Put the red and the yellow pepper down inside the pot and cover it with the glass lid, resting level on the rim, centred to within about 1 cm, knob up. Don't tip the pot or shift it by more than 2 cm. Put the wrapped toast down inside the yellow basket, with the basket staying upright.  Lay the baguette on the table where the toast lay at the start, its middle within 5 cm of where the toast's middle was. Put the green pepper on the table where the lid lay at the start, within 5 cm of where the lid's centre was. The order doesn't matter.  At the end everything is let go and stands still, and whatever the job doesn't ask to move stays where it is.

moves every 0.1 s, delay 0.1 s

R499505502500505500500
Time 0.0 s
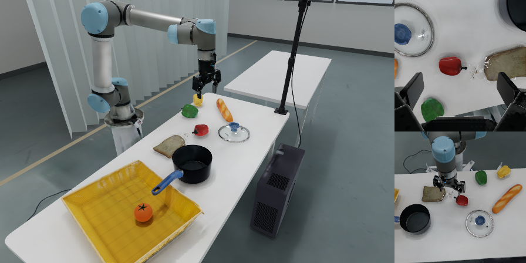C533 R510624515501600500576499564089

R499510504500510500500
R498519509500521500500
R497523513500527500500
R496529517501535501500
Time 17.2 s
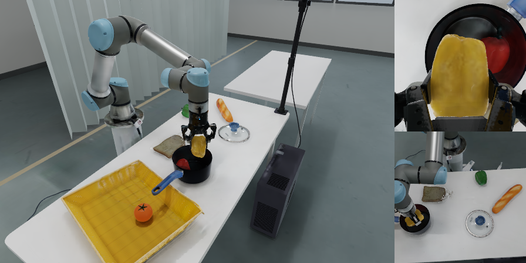C533 R500656461499600500600501509061

hold
R500508500
R501517500
R502536500
R502549500
R501550501
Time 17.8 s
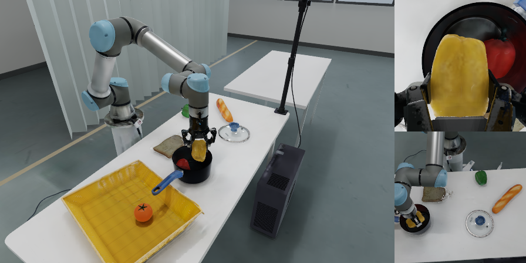C533 R501664461500600500600500509061

R501542501
R500527501
R500518501
R500508501
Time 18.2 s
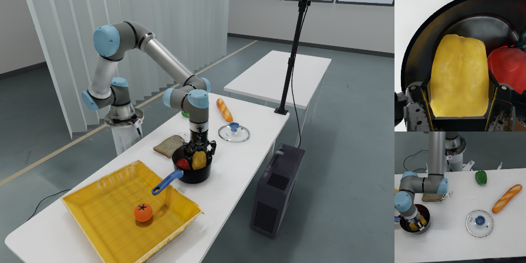C533 R501677461499600500600501509061

R500504501
hold
hold
R500501501500500500514
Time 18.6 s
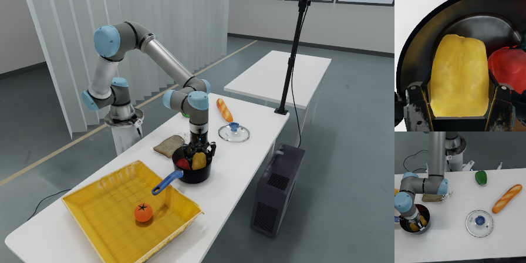C533 R501678461499600500600501509061

R500501501500500500509
R501491500500500500509
R501482500500500500506
R502467502
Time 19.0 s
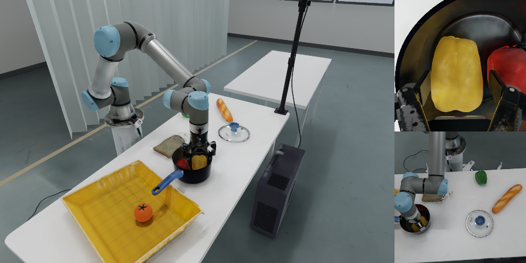C533 R501678462499600500600501509071

R503460504
R514460520
R523466534
R533476551
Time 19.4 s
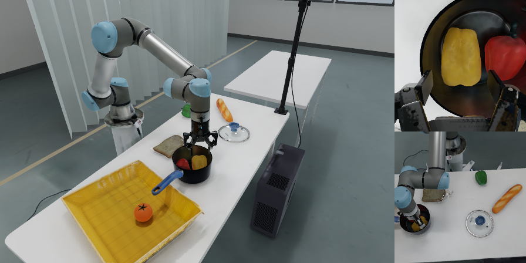C533 R504665466499600500600501509070

R535484557
R538491561
R538494561
R538498561
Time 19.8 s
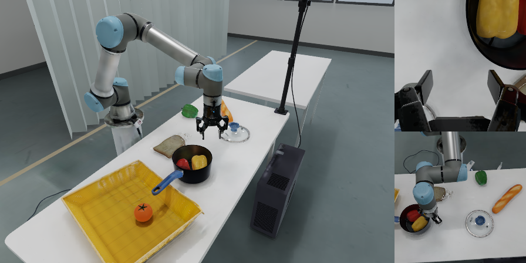C533 R517660486499600500600501509070

R538500561
R539503561
R539504561
R539508561
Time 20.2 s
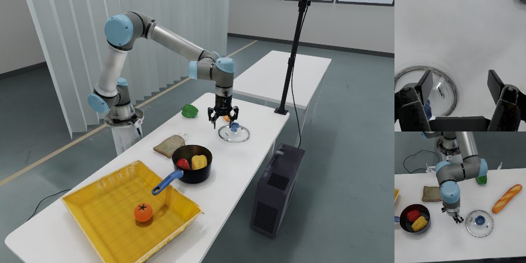C533 R530660509499600500600501509070

R538512560
R536515555
R533517551
R523518536
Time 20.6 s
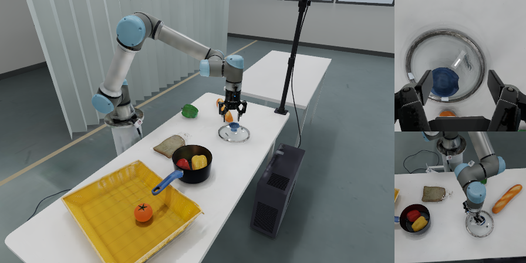C533 R543665530499600500600501509070

R516517523
R506511508
R502506503
hold
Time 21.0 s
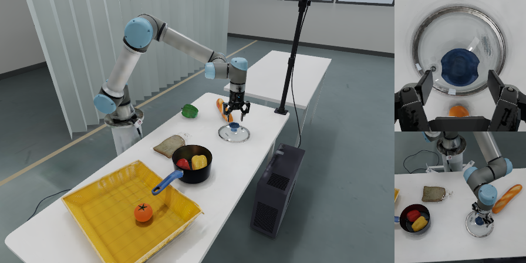C533 R548670539499600500600501509070

hold
hold
R500506500500500500519
R500512500500500500519
R500522500500500500519
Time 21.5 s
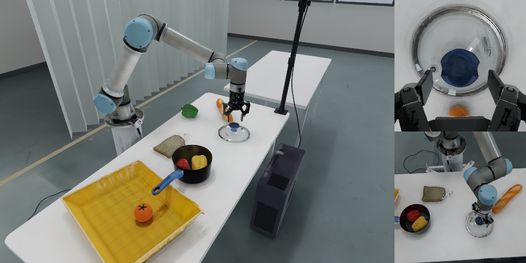C533 R549671538500600500600500509076

R500527500500500500508
R500524500
R499517500
R499508500
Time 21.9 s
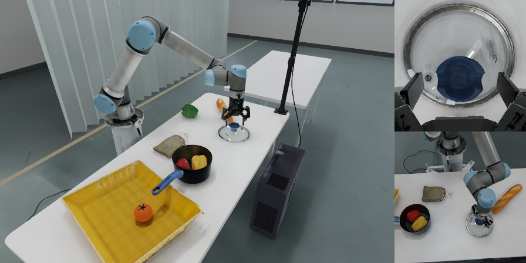C533 R549679538500600500600500509089

R499504500
hold
hold
R500501500500500500460
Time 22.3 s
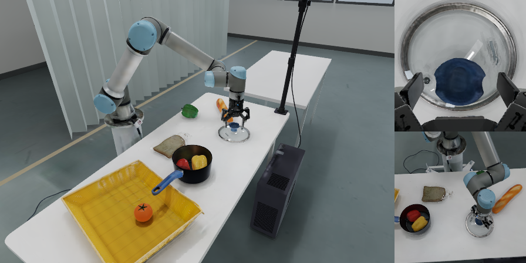C533 R548680539500600500600500509089

R500500500500500500460
R500500500500500500460
R500500500500500500460
R500500500500500500460
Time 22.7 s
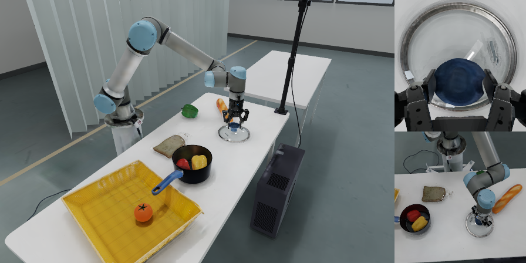C533 R548681539500600500600500509059

R500500500500500500460
R500500500500500501460
R500500500500500501460
R500490499
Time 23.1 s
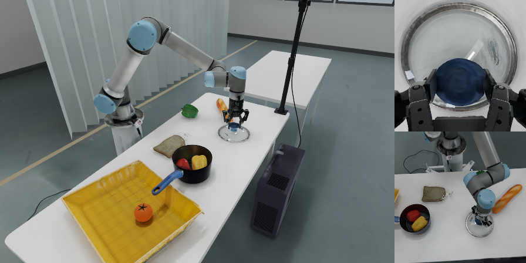C533 R548680538499600500600501509057

R499480499
R491461487
R483448474
R470448456
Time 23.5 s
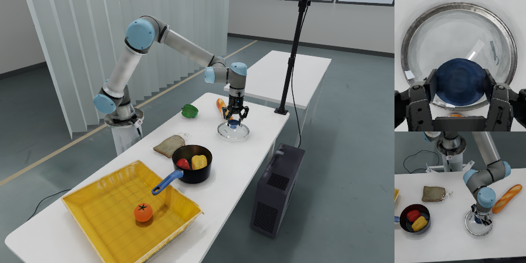C533 R546673536498600500600502509057

R464456448
R458467440
R457473439
R455479438
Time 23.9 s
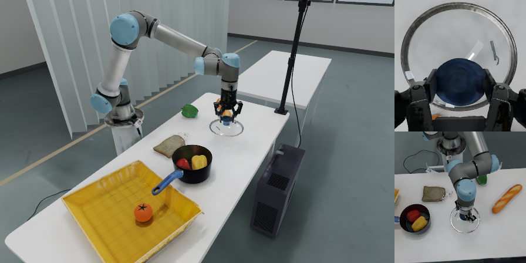C533 R533659517498600500600502509057

R455481438
R454484437
R454486437
R455489436
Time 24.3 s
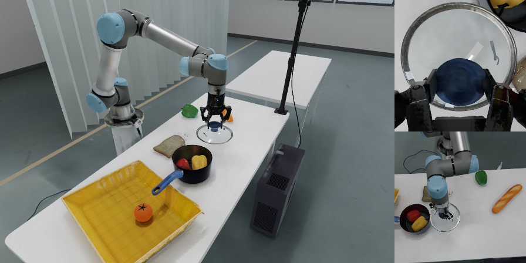C533 R517654494498600500600502509057

R455491436
R457495439
R458499442
R469503456
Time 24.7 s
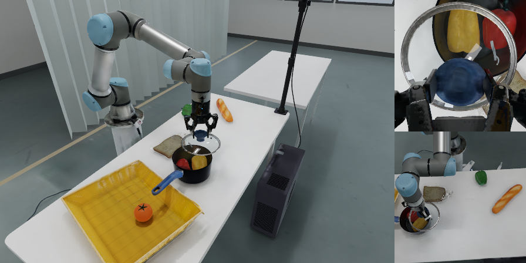C533 R501651471499600500600501509057

R478506469
R491504486
R497501494
R502498499
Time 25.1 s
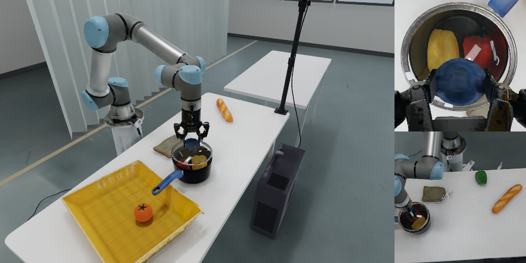C533 R493653461498600500600502509057

R501498500
R501498500
R501498500
R501498500
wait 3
R499508500
R498516501
R498520501
R499519500
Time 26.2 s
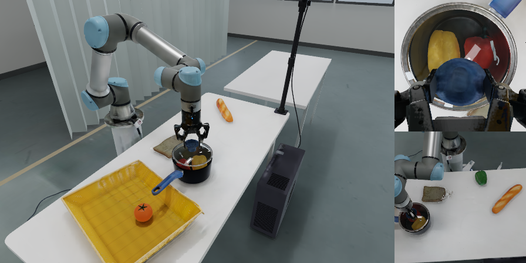C533 R493656461499600500600501509057

R499512500
R499507500
R499503500
hold
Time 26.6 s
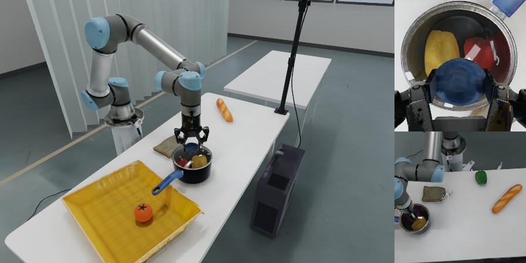C533 R493659461499600500600501509057

hold
R499502500
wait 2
R499501500500500500524
R500501500500500500524
R500491500500500500524
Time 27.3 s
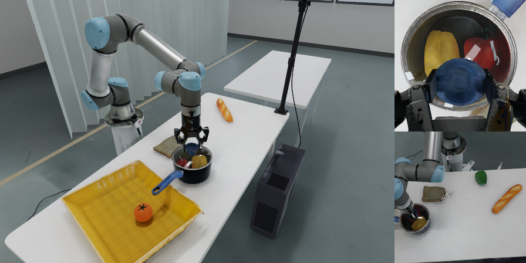C533 R493659461499600500600501509059

R500482500500500500519
R497474511500503500507
R495471521500505499500
R491481544500509499500
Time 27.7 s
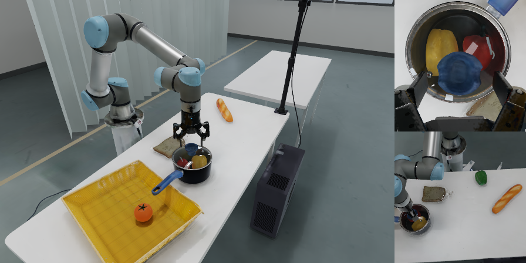C533 R493654463499600500600501507081

R488492557500512499500
R485507568500514500500
R485512568500515500500
R485519568500514500500
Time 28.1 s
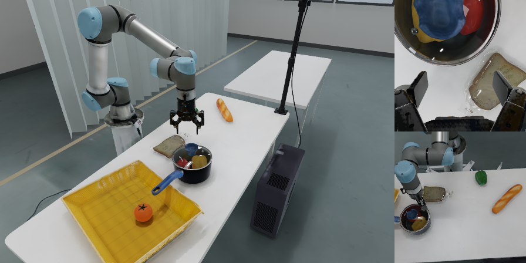C533 R488653483499600501600501492081

R485521567499514500500
R485525565499514500500
R486528564500514500500
R488531558500513500500
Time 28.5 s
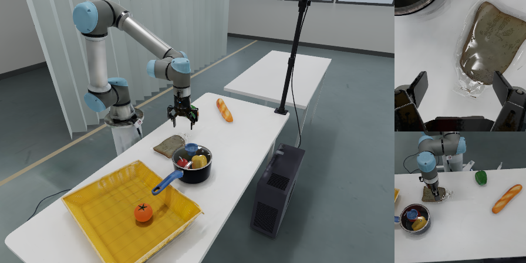C533 R482661507499600500597501474081

R489532553500511500500
R492528535500507500500
R495523522500504499500
R499512507
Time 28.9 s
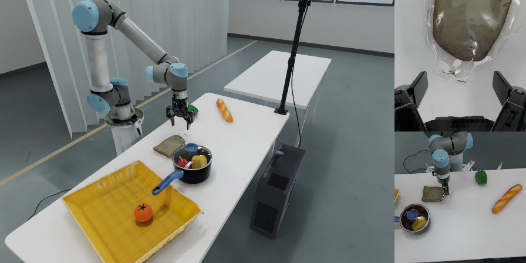C533 R478672524499600501593501463081

R499506504
R500500500
hold
R500509500500501500509
R501519500500501500509
